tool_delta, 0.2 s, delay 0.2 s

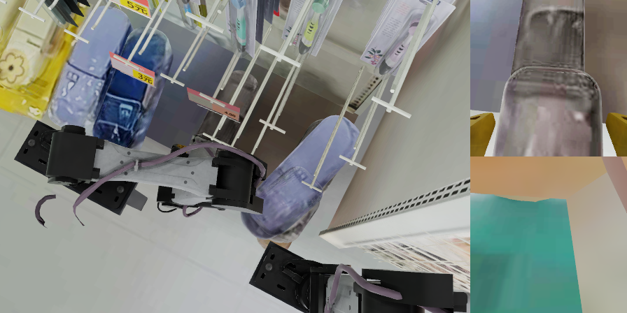R 510 680 50, 40 56 72, 87 2 -50, 94. L -75 1358 237, 23 77 59, 93 1 -38, 93. Camera 1477, 0 98 18, 100 0 0

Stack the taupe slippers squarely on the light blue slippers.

R500500500 L490495510502497500501
